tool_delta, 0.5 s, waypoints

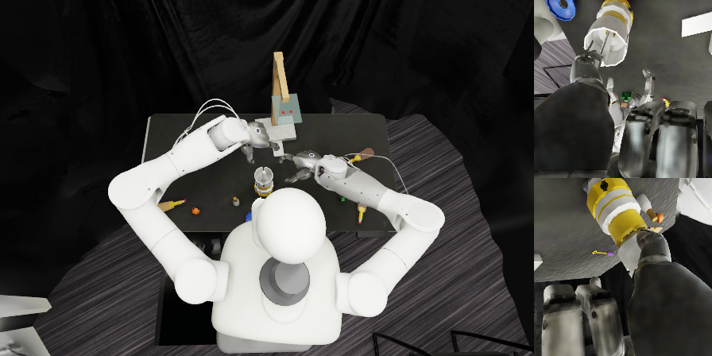R 88 1102 436, -54 83 -12, 26 3 -97, 74, tips -52 -59 203, -48 -145 202, -17 -80 100, 3 -81 93, 21 -87 83. L -14 988 465, 1 100 1, 85 -1 52, 86, tips -48 56 200, -48 158 199, -13 80 100, 8 81 93, 26 87 83. Camera 1275, 1 94 35, 100 -1 0

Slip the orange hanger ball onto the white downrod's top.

R500500500500500500503t500500500i500500500 L549390603498489476502t500500500i500500500
